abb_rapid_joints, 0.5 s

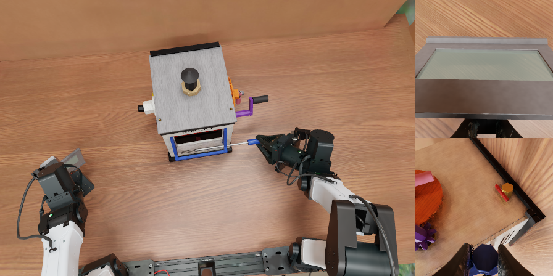R joints -12 87 24 23 -53 79, 329 -181 106, 61 69 -39, -52 -2 -85, 16. L joints 18 62 29 -18 -12 -16, 261 368 105, 52 37 -77, 60 -80 2, 16. Camera 54 -9 947, 34 -2 -94, -9 -100 -1
T_ROB_R: MoveAbsJ [-11.8,87.5,24.3,23.0,-53.1,78.7], vmax, fine, tool0;
T_ROB_R: g_MoveTo 16.2;
T_ROB_L: MoveAbsJ [17.6,62.4,28.9,-17.6,-11.8,-15.9], vmax, fine, tool0;
T_ROB_L: g_MoveTo 16.2;

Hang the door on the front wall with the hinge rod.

T_ROB_R: MoveAbsJ [-17.9,88.7,27.9,14.4,-57.5,70.1], vmax, fine, tool0;
T_ROB_R: g_MoveTo 0.0;
T_ROB_L: MoveAbsJ [11.4,48.5,32.1,-37.0,-9.8,-19.4], vmax, fine, tool0;
T_ROB_L: g_MoveTo 0.0;
